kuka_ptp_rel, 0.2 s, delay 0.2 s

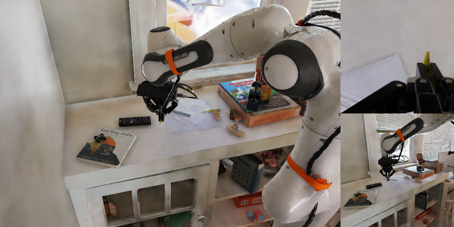R joints -13 3 19 -117 -2 121 55, 562 52 79, 0 1 -100, 76 65 1, 7. Camera -165 555 714, 66 -49 -57, -60 -80 0

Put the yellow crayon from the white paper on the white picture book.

PTP_REL {A1 1.46, A2 1.18, A3 0.78, A4 1.40, A5 -0.66, A6 -0.36, A7 2.52}
GRIP(0.3)
